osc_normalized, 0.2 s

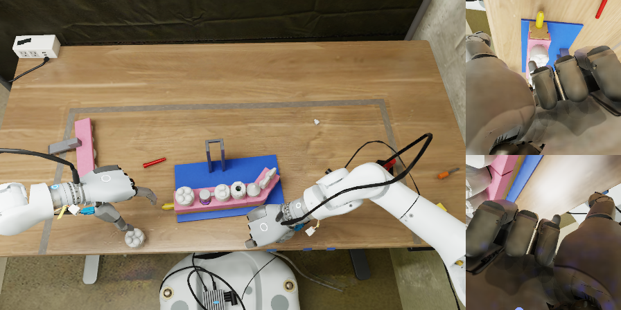R 318 -96 54, 22 -5 -97, -4 -100 4, 51, tips -69 -134 229, -65 -196 230, -31 -146 129, -10 -149 126, 9 -156 117. L 372 213 155, -15 -20 -97, 77 -64 1, 67, tips -60 126 220, -59 206 221, -20 149 122, 1 151 118, 20 157 110. Camera 107 0 1036, 42 -2 -91, -6 -100 0

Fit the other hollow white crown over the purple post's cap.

[0.000, 0.000, 0.000, 0.000, 0.000, 0.000, -0.13, 0.000, 0.000, 0.000, 0.000, 0.000, 0.000, 0.000, 0.000, 0.000, 0.000, 0.000, 0.000, 0.000, 0.000, 0.000, -0.065, 0.191, -0.212, 0.001, -0.002, 0.002, -0.46, 0.000, 0.000, 0.000, 0.000, 0.000, 0.000, 0.000, 0.000, 0.000, 0.000, 0.000, 0.000, 0.000, 0.000, 0.000]
